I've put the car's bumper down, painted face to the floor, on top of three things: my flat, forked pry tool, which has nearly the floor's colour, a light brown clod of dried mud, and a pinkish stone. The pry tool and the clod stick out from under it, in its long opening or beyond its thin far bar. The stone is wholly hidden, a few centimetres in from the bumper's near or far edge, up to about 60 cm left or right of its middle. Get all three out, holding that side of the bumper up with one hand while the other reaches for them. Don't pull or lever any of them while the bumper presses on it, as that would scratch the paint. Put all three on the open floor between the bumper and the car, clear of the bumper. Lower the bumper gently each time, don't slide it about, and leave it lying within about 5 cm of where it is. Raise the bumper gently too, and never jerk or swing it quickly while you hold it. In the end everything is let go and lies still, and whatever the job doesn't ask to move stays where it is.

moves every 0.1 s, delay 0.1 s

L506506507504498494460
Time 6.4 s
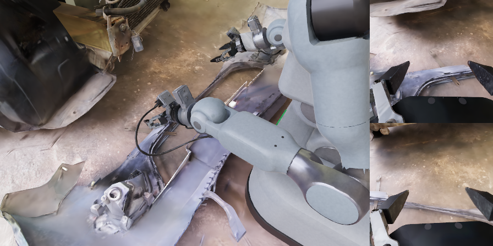C550 R533680501425556535545504589102e672622445 L473682416441560554568500573101e584625314

L512512513508495488460
L514514516510494486460e499505508
L513514515510494486470e493503502
L513516515509495486482
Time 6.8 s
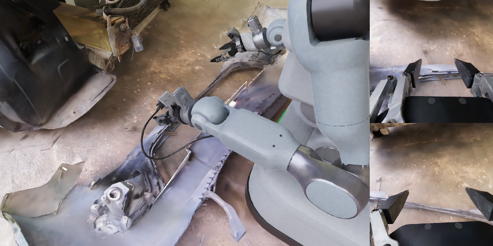C550 R533680501425556535545504589102e672622445 L478686422448563558561480577056e586627317

L515516516509495485492
L514515516510495485500e498504507
L513514515510494486500e493503502
L513516514508495487500
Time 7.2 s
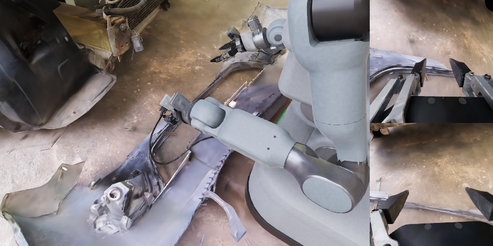C550 R533680501425556535545504589102e672622445 L484691428457564564548457576043e586629321

L515516517509495486500
L514515516509494485500e496504507
L513515515509494485500e492503502
L514515515508495486500
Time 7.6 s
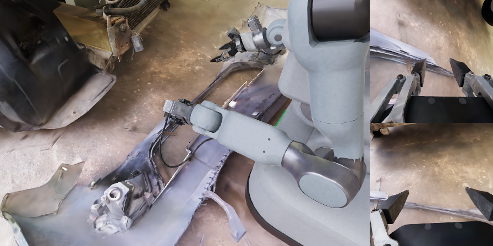C550 R533680501425556535545504589102e672622445 L490697435465563569531438572043e585630324

L515516516509495485500
L514515516509494485500e494503505
L512516514508494485500e490503500
L515517515508495486500
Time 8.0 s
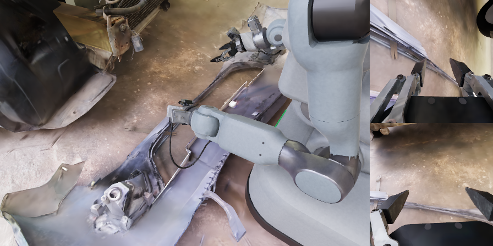C550 R533680501425556535545504589102e672622445 L496702442472560575510424564043e584632328

L515516516508494486500
L515516517509494485500e493503505
L514516516509494485500e486504500
L515520515507495485500
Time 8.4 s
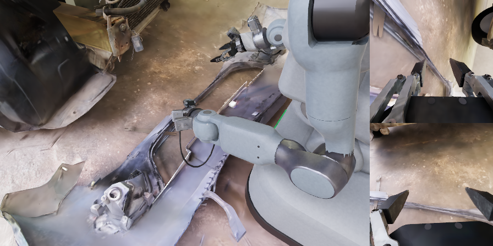C550 R533680501425556535545504589102e672622445 L502707449478555581488416553043e583633331

L517519518508495485500
L515521522509494485500e488506511
L514526521508494485500e482506509
L511520512504498492500
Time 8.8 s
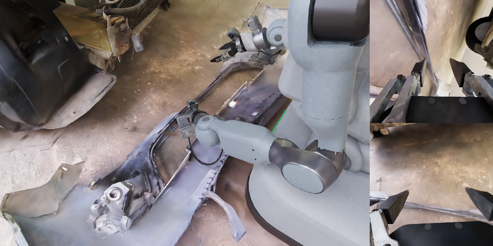C550 R533680501425556535545504589102e672622445 L507714457482548586465415540043e580635335

L507518511502499495500
L504517514502498496500e481504506
L505517517502498496500e477504504
L506517511501500497500
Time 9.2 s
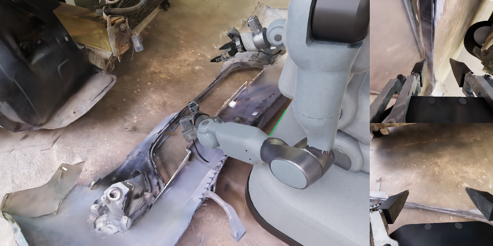C550 R533680501425556535545504589102e672622445 L510720463482545587457417535043e574637338

L505513509
L503509506
L502506507e480501496
L499506506e476501494
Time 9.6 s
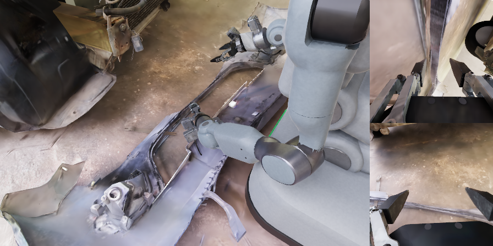C550 R533680501425556535545504589102e672622445 L511725466483545588455417533043e570638340

L500507505
L501506506
L499505506
L499504506e483500500
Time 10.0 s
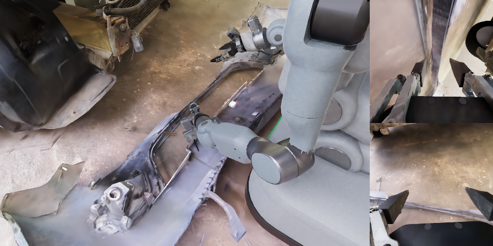C550 R533680501425556535545504589102e672622445 L511727468483545588455417534043e564638340

L500503503e485500497
L501503500
hold
hold
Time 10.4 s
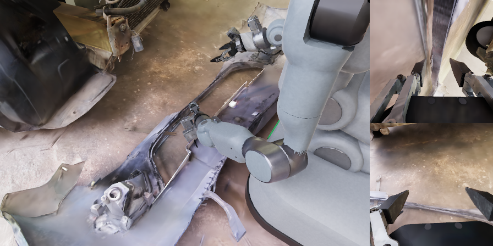C550 R533680501425556535545504589102e672622445 L511727469483545588455417534043e560638340

hold
L500502502
L499503505
L499502505
L499502506e487500502
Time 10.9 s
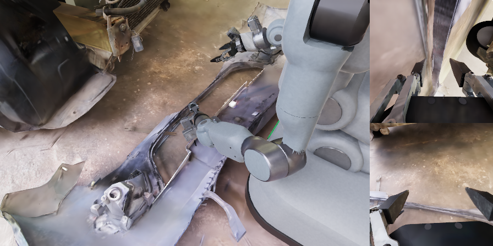C550 R533680501425556535545504589102e672622445 L510728470483545588455417534043e559638341

L499503506e484500502
L500503504
L500503504
L499504505
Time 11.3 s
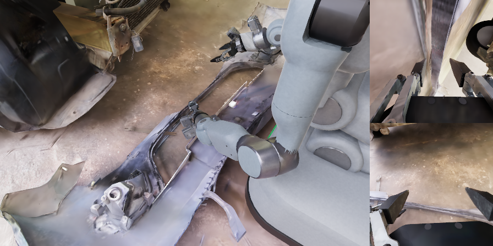C550 R533680501425556535545504589102e672622445 L510729472483545588455417534043e555638342

L499502506e489500503
L499502506e487499503
L499504505
L499503504
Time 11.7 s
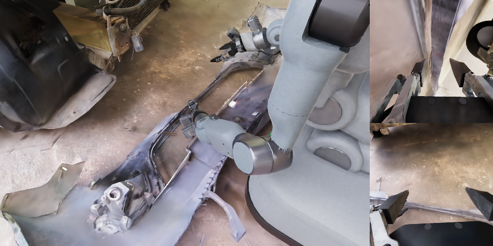C550 R533680501425556535545504589102e672622445 L510730475483545588455417534043e552638343

L499503505
L499503506e490499506
L500502505e488499504
L500502502
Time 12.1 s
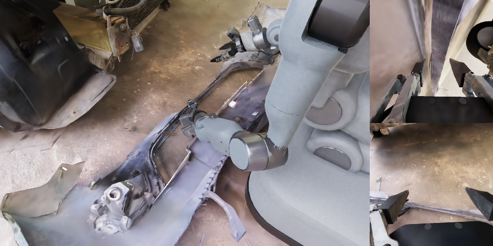C550 R533680501425556535545504589102e672622445 L509731477483545588455417533043e550638346

hold
hold
hold
L499500500500500500460
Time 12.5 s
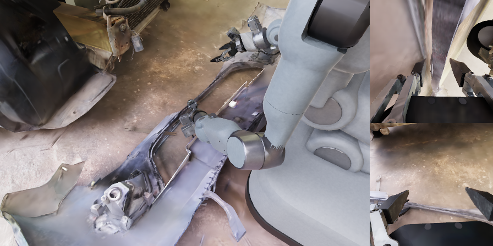C550 R533680501425556535545504589102e672622445 L509731477483545588455417534043e549638346

L499500499500500500460
L499499500501499500468
L498498501501499500473
L498498501500499500473
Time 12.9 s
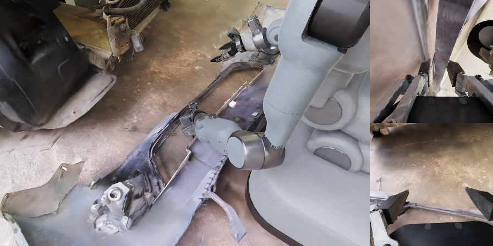C550 R533680501425556535545504589102e672622445 L510732477484545588455417534027e549638346

L498498501500500500473
L498498500
L498498500
L499499501
L499499500
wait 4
R504509496496501494473 L499497501
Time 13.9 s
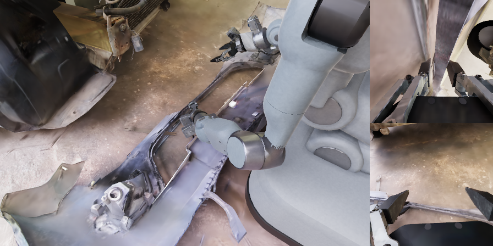C550 R533680501425556535545504589102e672623445 L510732477484545588455418534027e549638346

R507518492492502487473 L498495503
R505516492490502486481 L498493504
R504513492491502487495e495489577 L498491504
R507514494493501485500 L498489505502499501490
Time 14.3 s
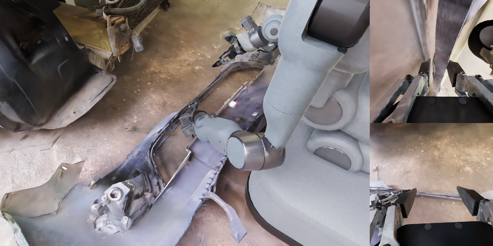C550 R536688498438572529549507587076e668624452 L510731477484546587455418535027e548638345

R508516492493500484500 L498488505503499502490e491498496
R506515491492500485500e472481571 L498487504504499503490e490498495
R508515493492501484500e468482560 L499486505504500503490
R508513497493501484500 L499485504503500503490
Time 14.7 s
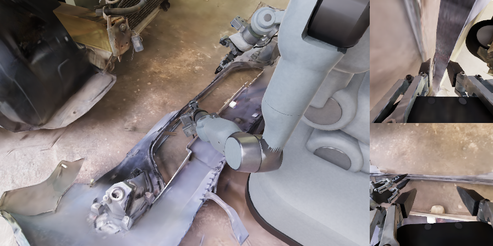C550 R540694493456588519553508584076e661616484 L510729476483544588457416533027e547638343

R507513496493501485500 L499484504504500504490
R508513496493502485500 L499482504505500504490
R508513497493502484500e462487532 L499482504505500503490
R508513497493501484500e461486529 L499482504504500503490
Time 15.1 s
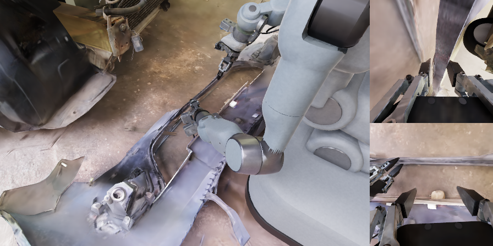C550 R544700489478597508557506582076e648612498 L510726476481541589460414532027e547637341

R509514500494502484500 L499482504505499504490e494498494
R510518497493502484500 L500481504505499504490e493498494
R509520494492502485500e458486519 L500482504505500504490
R509522500495501488500 L499483505504500503490
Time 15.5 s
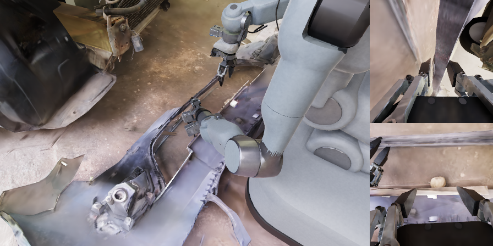C550 R548706485501600495560503580076e633609507 L511723476479538590463412529027e546637339

R507523502498501492500 L499485505504500503490
R507521497498500494500 L499485505504500502490
R505516497498500495500e481492506 L499486505504500502490
R502511501498500496500e483490508 L499487505503499502490
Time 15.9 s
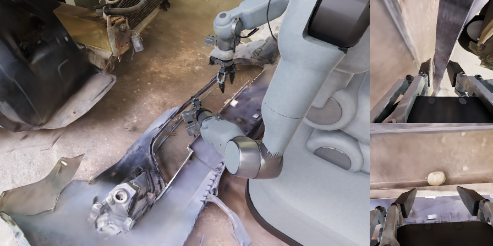C550 R551714483512599490561500579076e623606510 L511721475479536591465410528027e545636338

R501509503 L499487505503499502490
R502508502 L499488505504500501490e494499499
R502508499 L499488504504500501490e492498499
R502509497e490490507 L499489504503500502490
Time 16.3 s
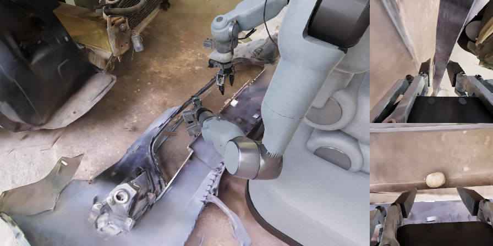C550 R551718484514598489561500579076e619604512 L511720475478535591466410526027e545636338

R503509497e488487509 L499490504503500502490
R502505503 L499490504503500502490
R501502503 L499491504503500502490
Re493490506 L499492503503500502490
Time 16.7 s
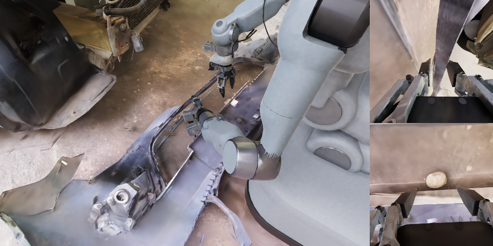C550 R552720483515598489561500579076e616601513 L511720475478534592467409526027e544636337

Re493490506 L499492503
R500500504 L499493503
L499493503
L499493503
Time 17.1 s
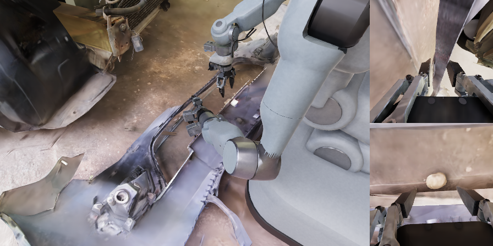C550 R552720483514598489561500579076e614600514 L511720475478533592468409525027e544636337

L499493503
L499493503
L499493503
L499493503
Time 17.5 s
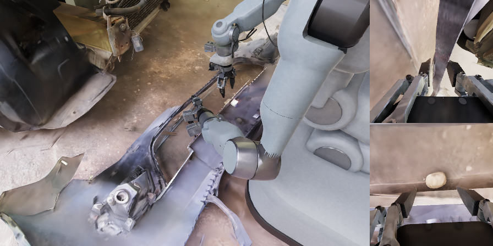C550 R552721483515598489561500579076e614599514 L511720475478533592468409525027e544636337

L499493503
L499493503
R500503500 L499493503
R500506499 L499493503
R501507499 L499493503
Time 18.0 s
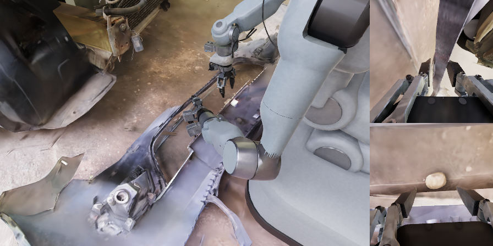C550 R552721484514598489562500579076e614599515 L511720475478533592468409525027e544636337

R502507496e491493503 L499493503
R503508497e489491504 L499493503
R500506500 L499493503
R500506499 L499493503
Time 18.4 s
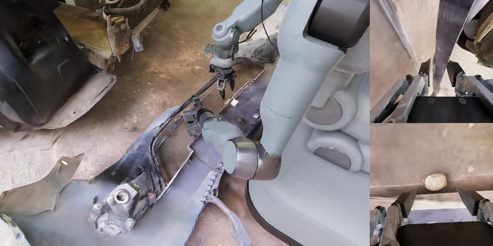C550 R553724483514598489562500579076e611598515 L511720475478533592468409525027e544636337

R500507498 L499493503
R502507497e490494502 L499493503
R503508497e489493503 L499493503
R501507500 L499493503
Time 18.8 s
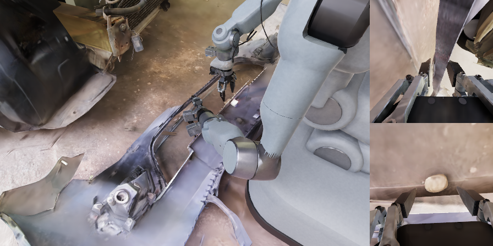C550 R553727483514598489562500579076e609597515 L511720475478533592468409525027e544636337

R500506500 L499493503
R501507498 L499493503
R502508496e490497500 L499493503
R503508496e489495501 L499493503
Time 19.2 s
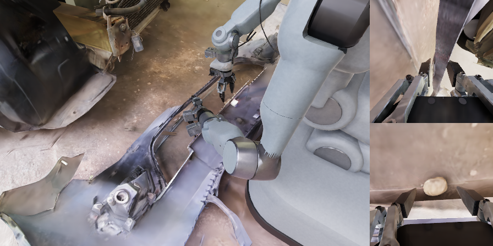C550 R553729483514598489562500579076e607597515 L511720475478533592468409525027e544636337

R501506499 L499493503
R500507500 L499493503
R500507498 L499493503
R502508496e491498499 L499493503
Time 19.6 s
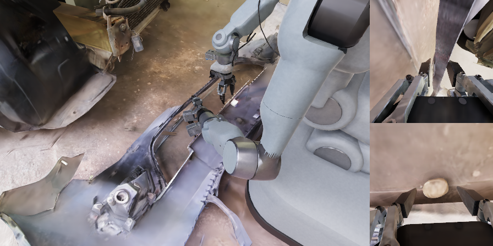C550 R554731483514598489562500579076e604596515 L511720475478533592468409525027e544636337

R503508496e490497499 L499493503
R501506499 L499493503
R500506500 L499493503
R500507498 L499493503
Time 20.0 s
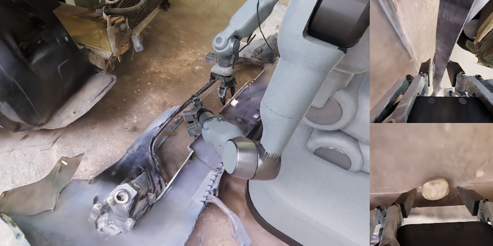C550 R554734483514598489562500579076e602596515 L511720475478533592468409525027e544636337

R502508496 L499493503
R503505496e493497499 L499493503
R502502497e493496501 L499493503
L499493503
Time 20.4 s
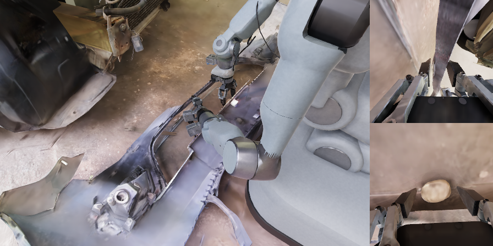C550 R555736482515598489562500579076e600596514 L511720475478533592468409525027e544636337

R498500498 L499493503
R499500497 L499493503
R500500498 L499493503
L499493503
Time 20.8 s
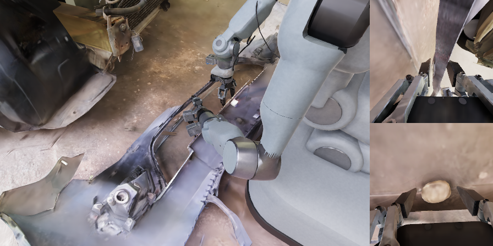C550 R555736482514598489561500579076e600595514 L511720475478533592468409525027e544636337

L499493503
R500500499500500500494 L499493503
R500500499500500500494 L499493503
R500500499500500500488 L499493503
R500500499500500500488 L499493503
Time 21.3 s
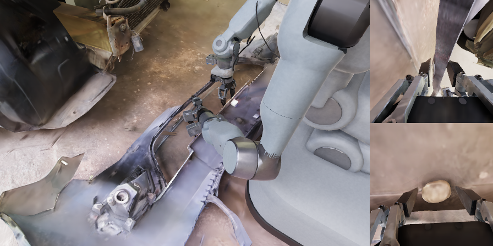C550 R555736482514598489561500579070e599595514 L511720475478533592468409525027e544636337

R500500500500500500488 L499493503
R500500500500500500488 L499493503
R500500500500500500488 L499493503
R500500500500500500488 L499493503
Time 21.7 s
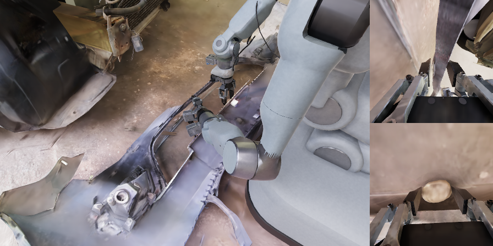C550 R555736482514598489561500579055e599595514 L511720475478533592468409525027e544636337

R500500500500500500488 L499493503
R500500500500500500494 L499493503
R500500500500500500494 L499493503
R500500500500500500494 L499493503
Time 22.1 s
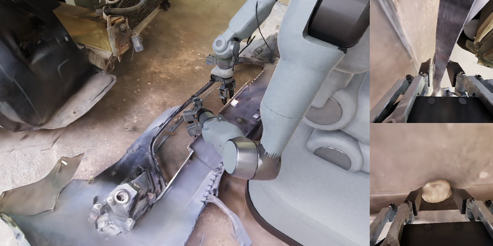C550 R555736482515598489561500579054e599595514 L511720475478533592468409525027e544636337

R500500500500500500504 L499493503
L499493503
L499493503
L499493503
L499493503
L499493503
L499493503
R496499503 L499493503
R492497506 L499493503
R487494511 L499493503
R483491515 L499493503
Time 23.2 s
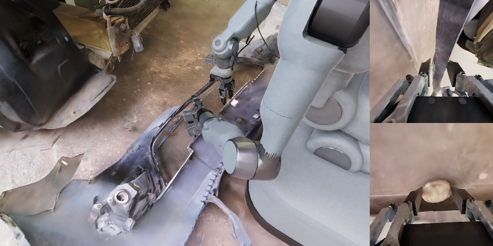C550 R554736483515598489561500579054e598595514 L511720475478533592468409525027e544636337

R481482517503502501500e490484506 L499493503
R481473518504503501500e493478509 L499493503
R486460518508504501500 L499493503
R493453518511507501500 L499493503
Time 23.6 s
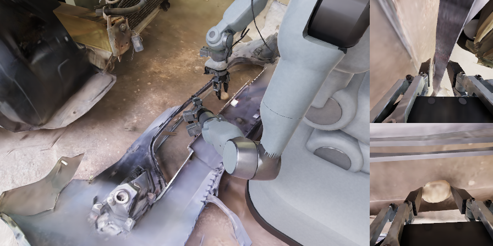C550 R547728489514599493564496577054e596589516 L511720475478533592468409525027e544636337

R490448517512508501500 L499493503
R486446520513509501500 L499493503
R480460525513509501500e505495503 L499493503
R479476527512508501500e500505498 L499493503
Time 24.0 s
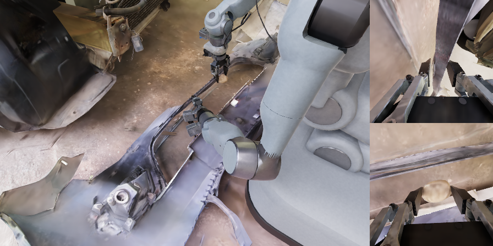C550 R544708498515598510573482566054e598580521 L511720475478533592468409525027e544636337

R485489519509507501500 L499493503
R483496523510508501500 L499493503
R479499529512509501500 L499493503
R480500527510507501500 L499493503
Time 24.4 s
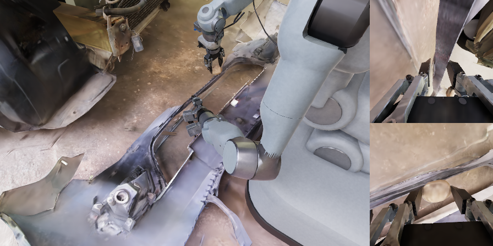C550 R537704507516596523580474554054e595582519 L511720475478533592468409525027e544636337

R483507525510507501500 L499493503
R483513529512508501500 L499493503
R487515524510507500500 L499493503
R490518525510507500500 L499493503
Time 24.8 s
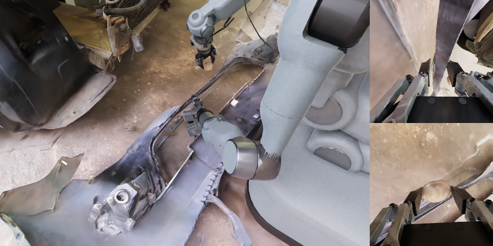C550 R529707517517592536585468542054e587586514 L511720475478533592468409525027e544636337

R489520527512508500500 L499493503
R490520523510507500500 L499493503
R495512516506505500500 L499493503
R497509517506504500500 L499493503
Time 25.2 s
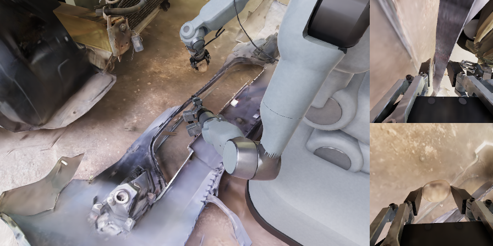C550 R524714525520587546588464530054e578592506 L511720475478533592468409525027e544636337

R496510515506504501500 L499493503
R496511510505503501500 L499493503
R499509511505503500500 L499493503
R499507510504503500500 L499493503
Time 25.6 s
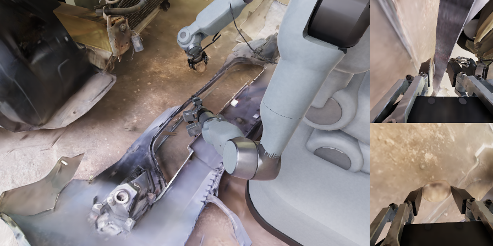C550 R522718529521583551590463523054e575596501 L511720475478533592468409525027e544636337

R499506508503502500500 L499493503
R499505508503502500500 L499493503
R499505507503502500500 L499493503
R499505507503502500500 L499493503
